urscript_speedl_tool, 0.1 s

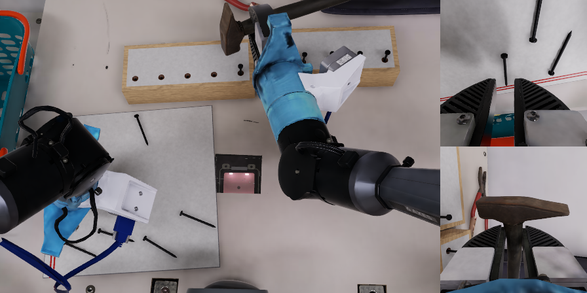R 8 562 399, -22 22 95, 2 -97 23, 20. L -255 665 191, -32 94 8, -23 1 -97, 18. Camera 708, -7 93 37, 100 7 0

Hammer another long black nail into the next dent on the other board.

speedl(in_tool([0.000, 0.000, 0.000, 0.00, 0.00, 0.00]), a=5) # right
rq_move(255) # right
speedl(in_tool([0.019, 0.009, 0.056, -0.11, -0.02, -0.01]), a=5) # left
rq_move(225) # left
